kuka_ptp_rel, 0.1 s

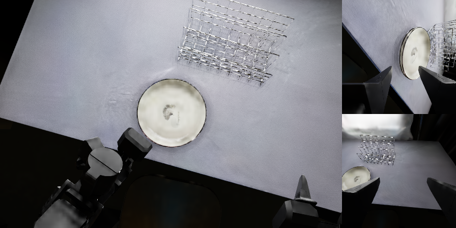R joints 1 69 74 -45 1 0, 349 -249 289, 77 -1 -64, 0 -100 1, 86. L joints -23 88 46 -5 0 -83, 362 91 82, 62 -27 -73, 62 -40 68, 47. Camera 335 5 742, 18 3 -98, 19 -98 0

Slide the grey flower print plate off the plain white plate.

R: GRIP(86.0)
L: PTP_REL {A1 -0.43, A2 0.59, A3 -0.06, A4 0.52, A5 -0.36, A6 -0.99}
L: GRIP(50.1)
